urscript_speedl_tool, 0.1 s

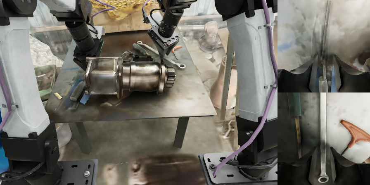R 93 405 658, -22 91 35, 77 -7 64, 27. L -186 409 563, 7 95 32, 98 0 -21, 32. Camera 428, -2 69 73, 100 2 0

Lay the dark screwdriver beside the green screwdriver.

speedl(in_tool([0.000, 0.000, 0.000, 0.00, 0.00, 0.00]), a=5) # right
rq_move(175) # right
speedl(in_tool([0.000, 0.000, 0.000, 0.01, 0.01, -0.02]), a=5) # left
rq_move(255) # left
